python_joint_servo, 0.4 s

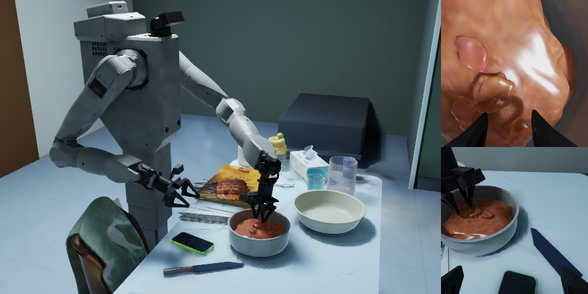R joints 41 -5 -18 129 -10 -20 11, 381 -349 189, 94 -1 -34, -1 -100 2, 89. L joints 58 -4 -79 -45 -19 12 74, 604 -210 85, -11 -15 -98, -81 58 0, 41. Camera 976 -1648 915, -33 88 -34, 94 35 0
right.servo_j([0.709, -0.082, -0.317, 2.250, -0.181, -0.347, 0.186])
right.gripper.move(0.089)
left.servo_j([1.013, -0.075, -1.383, -0.793, -0.329, 0.205, 1.292])
left.gripper.move(0.041)

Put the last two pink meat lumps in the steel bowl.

right.servo_j([0.710, -0.081, -0.314, 2.245, -0.180, -0.341, 0.188])
left.servo_j([1.017, -0.074, -1.381, -0.786, -0.327, 0.208, 1.288])
left.gripper.move(0.042)
